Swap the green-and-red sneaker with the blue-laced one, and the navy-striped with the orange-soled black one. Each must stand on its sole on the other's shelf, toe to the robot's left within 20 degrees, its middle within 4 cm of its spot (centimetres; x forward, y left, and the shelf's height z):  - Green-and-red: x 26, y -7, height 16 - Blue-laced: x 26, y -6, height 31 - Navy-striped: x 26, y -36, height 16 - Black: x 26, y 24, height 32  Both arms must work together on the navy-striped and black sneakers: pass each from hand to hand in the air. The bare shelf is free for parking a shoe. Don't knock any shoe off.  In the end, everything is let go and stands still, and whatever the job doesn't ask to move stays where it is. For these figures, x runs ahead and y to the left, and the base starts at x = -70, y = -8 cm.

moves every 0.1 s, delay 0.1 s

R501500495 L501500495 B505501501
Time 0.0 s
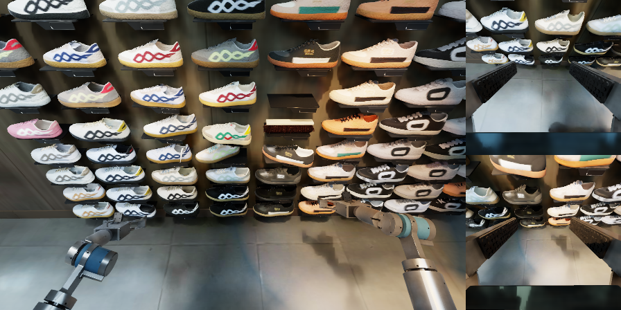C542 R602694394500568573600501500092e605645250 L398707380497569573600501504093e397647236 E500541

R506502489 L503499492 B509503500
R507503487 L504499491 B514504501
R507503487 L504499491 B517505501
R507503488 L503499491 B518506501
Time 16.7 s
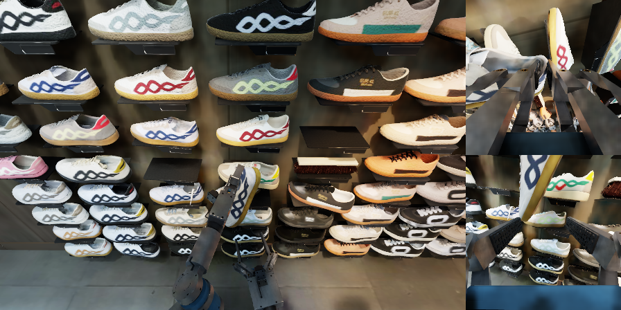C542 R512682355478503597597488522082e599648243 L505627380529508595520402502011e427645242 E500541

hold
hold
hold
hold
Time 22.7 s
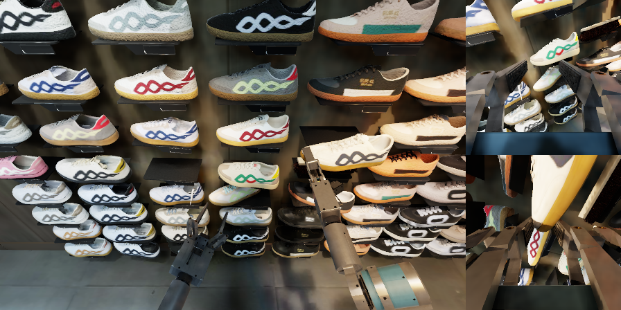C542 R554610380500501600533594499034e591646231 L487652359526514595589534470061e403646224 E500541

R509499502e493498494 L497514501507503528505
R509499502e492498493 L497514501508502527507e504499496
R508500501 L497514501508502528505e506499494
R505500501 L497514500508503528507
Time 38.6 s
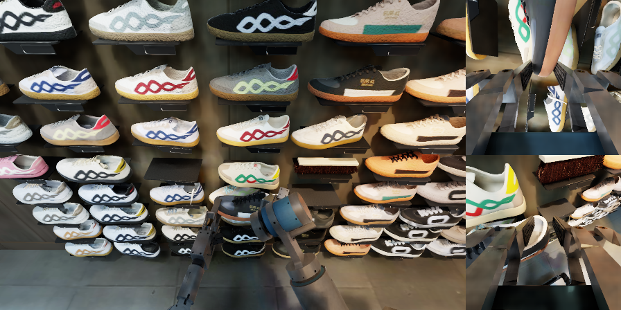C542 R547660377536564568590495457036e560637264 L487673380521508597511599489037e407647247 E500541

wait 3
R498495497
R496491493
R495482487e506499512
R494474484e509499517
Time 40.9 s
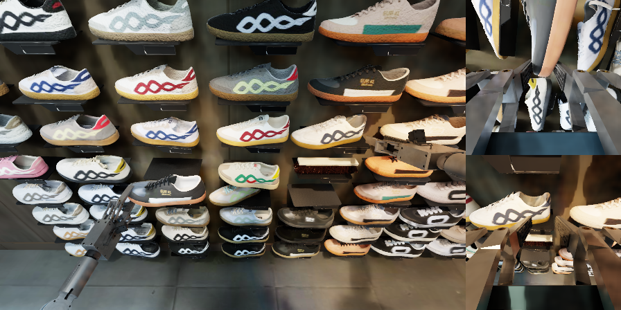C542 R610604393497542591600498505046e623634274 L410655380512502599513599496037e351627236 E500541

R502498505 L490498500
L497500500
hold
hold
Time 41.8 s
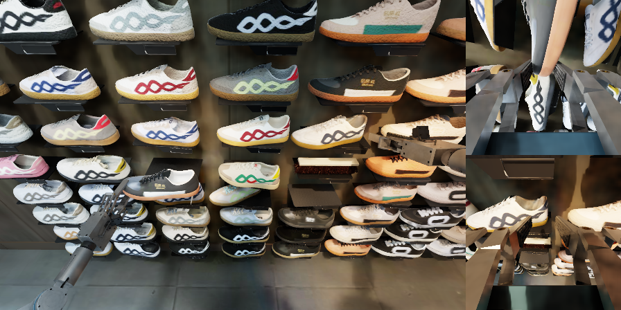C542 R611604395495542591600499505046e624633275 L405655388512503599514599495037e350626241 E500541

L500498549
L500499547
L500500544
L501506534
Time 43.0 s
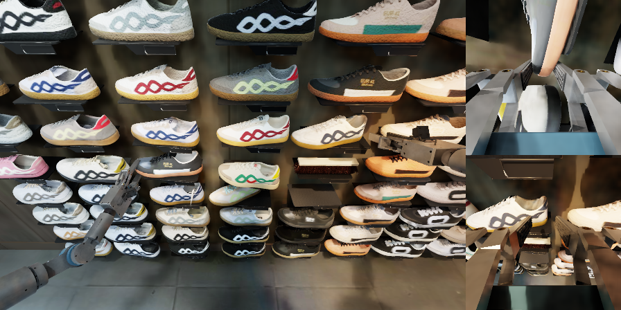C542 R611604395495542591600499505046e624633275 L404660417511501599516599497037e358628265 E500541

hold
R500497506 L499501500499500501540
R500495512 L500501500500500501540
R499493522502500500500 L500501495500500500536
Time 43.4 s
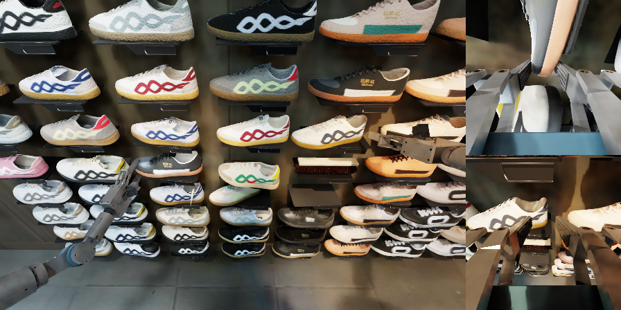C542 R611602396495542591600500506046e624632277 L404660417511501599515599497052e358628265 E500541

R499490531 L498499490500500500516
R499495533502500500500 L497500479
R499499533 L496501470
R498506529 L494502460
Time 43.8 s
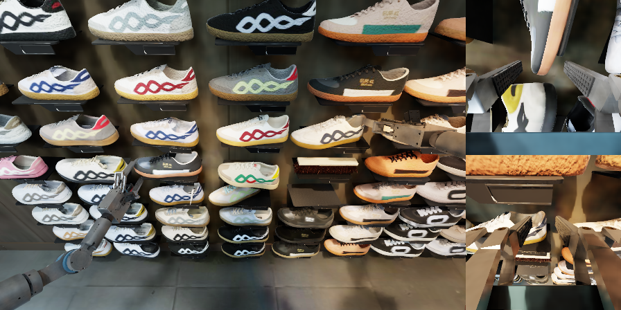C542 R611600409495539592600499505046e621629284 L404660411512501599515599497077e356628260 E500541

R499509526 L493502453
R500510521 L493503449
R500509517 L494502446
R500506511 L496502451
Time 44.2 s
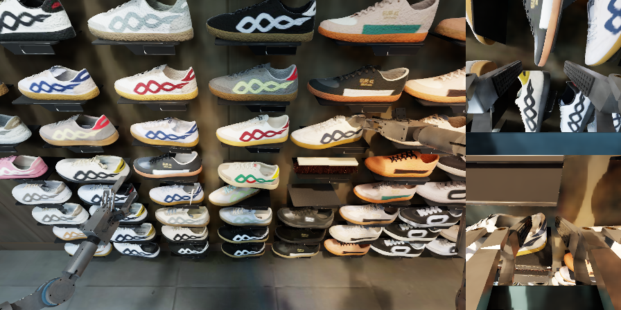C542 R611604420495539592600499505046e619628287 L402661390511501599516599497077e349626245 E500541

R500504507 L497502456
R500502504500500500460 L498501469
R499500501500500500460 L500501481
R500495499500500500467 L500500491
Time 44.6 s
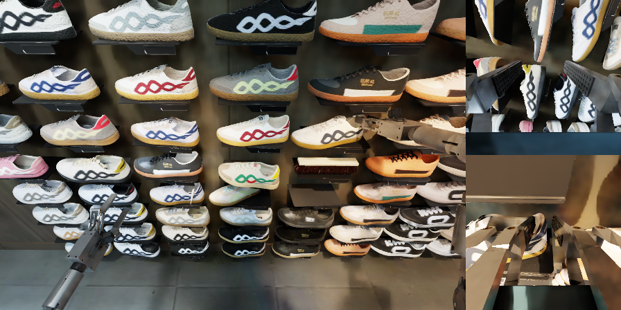C542 R611606422495539592600499506024e618628287 L401662374511502599516599496077e345622234 E500541

R500490498500500501485
R500488499501500502487
R500488499501501502487
R500493499500501502487
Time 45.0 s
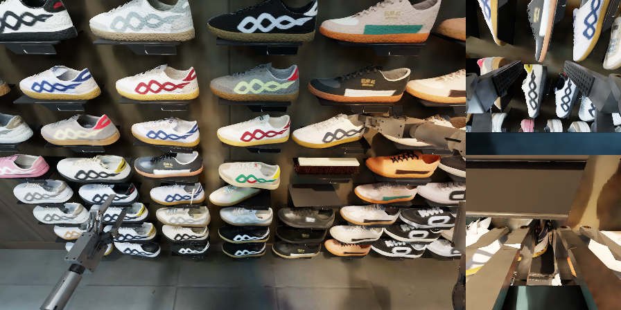C542 R610604422495539592600499506013e618627289 L401661373512502599516599496077e345621234 E500541

R500497500
hold
hold
hold
R500499495
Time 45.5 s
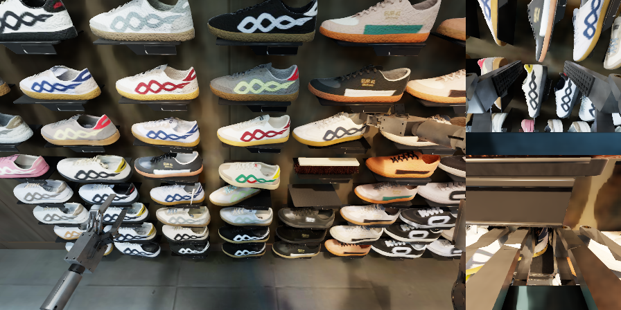C542 R611602422495539592600500505013e618627289 L401661373511502599516599497077e345621234 E500541

R500499491
R500500480
R500500469
R501501459500502500490
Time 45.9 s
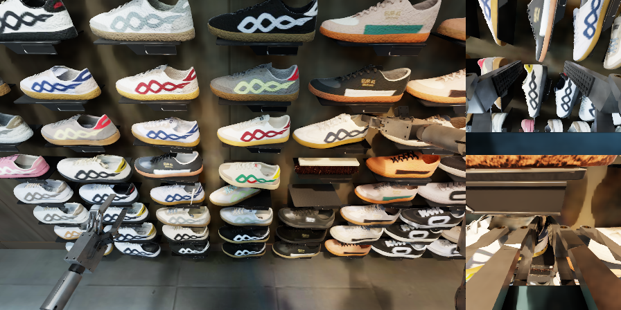C542 R610601415495539592600500505013e619629286 L401661373511502599516599497077e345621234 E500541

R501501452500503500490
R501505452499503499490
R502509454499503499490
R504526467500503500490
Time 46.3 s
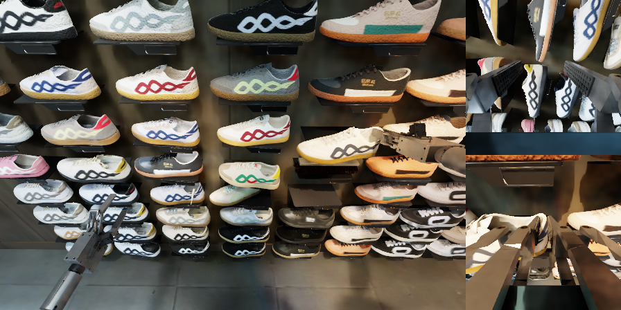C542 R611602395499539592600500501013e622634273 L401661373511502599516599497077e345621234 E500541

R506541479500503500490
R507556488
R508563494499502500490
R508567496499503500490
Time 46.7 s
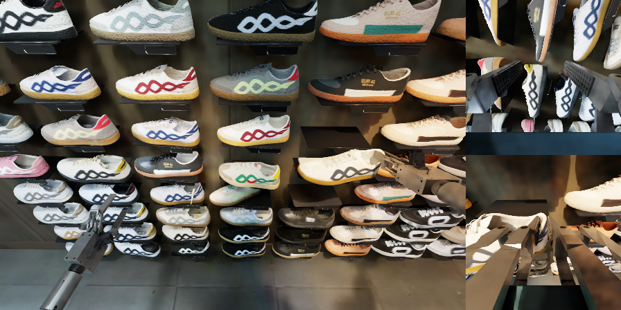C542 R614620387502538592600500498013e620641251 L401661373511502599516599497077e345621234 E500541

R507566497500503500490
R507565496
R507565496499502500490
R508564497500503500490
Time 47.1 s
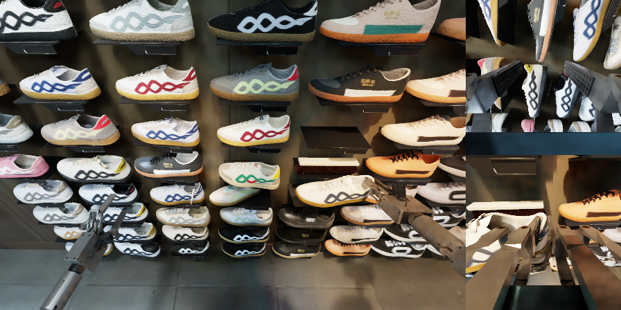C542 R618649386506538592600499494013e616642231 L401661373512502599516599497077e345621234 E500541

R507564497
R506559499499502500490
R506553503499502500490e494502502
R504536516
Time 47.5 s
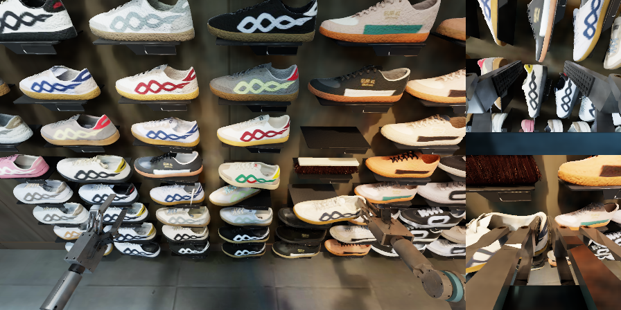C542 R621675386509539592600499490012e614642226 L401661373511502599516599497077e345621234 E500541

R502522526500501500490
R500506538
R499501544
R499498545
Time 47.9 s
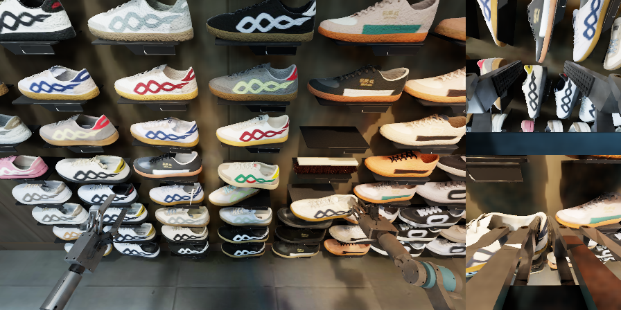C542 R622685398510539591599498489012e612644237 L401661373511502599516599497077e345621234 E500541

R499499544
R499501536
R500503528
R500506519
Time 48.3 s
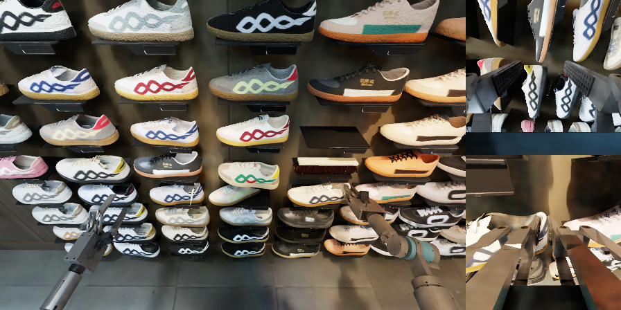C542 R622686415510539592599499489012e612643253 L401661373511502599516599497077e345621234 E500541

R499507512
R500506506
R500503502
hold
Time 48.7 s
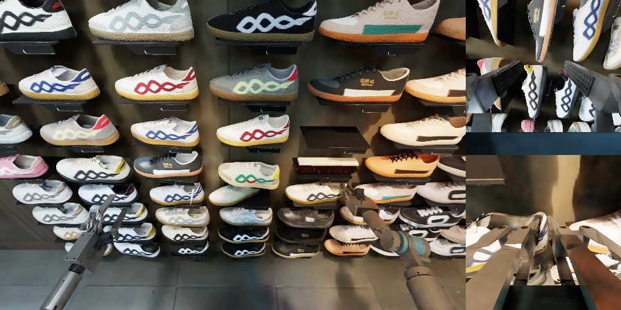C542 R621688419510539592599499489012e612643259 L401661373511502599516599497077e345621234 E500541

hold
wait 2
R500501500500500500526
R500500500500500500526
R500499500500500500520
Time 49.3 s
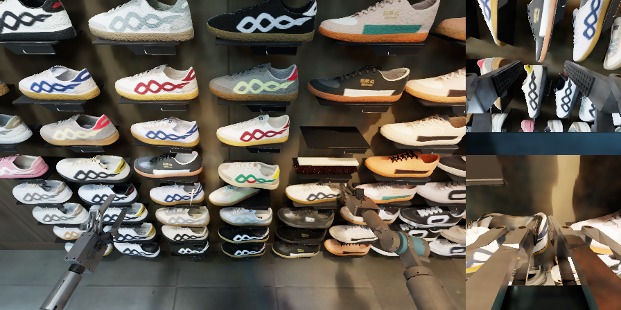C542 R621688420510538592599500489024e612642259 L401661373511502599516599497077e345621234 E500541

R500500500500500500505
hold
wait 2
R499497497
R498495493
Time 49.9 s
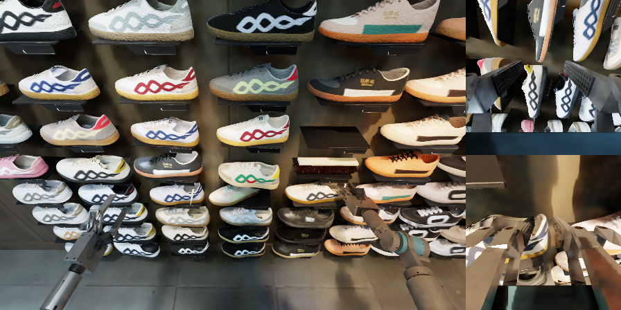C542 R621687420510538592599500489036e612643258 L401661373511502599516599497077e345621234 E500541

R497490482
R495487473
R494488462
R494490453
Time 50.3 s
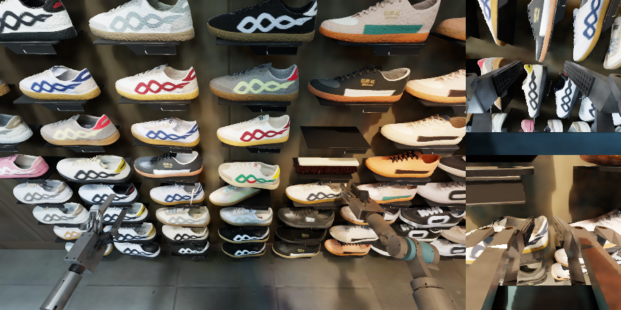C542 R620682411510537592599500489036e610644249 L401661373511502599516599497077e345621234 E500541

R487493452
R481494453499502500500
R466490465499504500500
R451485477499504501500
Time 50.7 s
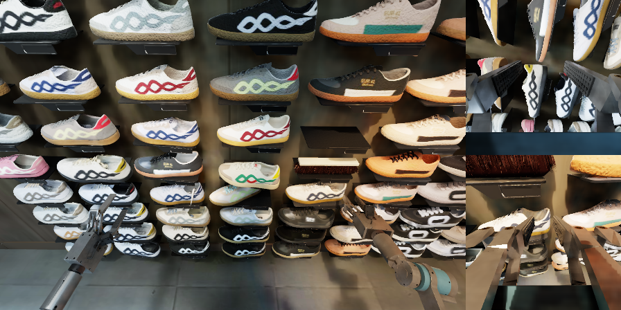C542 R614678393511537592599500488036e603645232 L401661373511502599516599497077e345621234 E500541

R443481485499505501505
R439478489499506501505
R437478490499506501505
R438478490499506501500
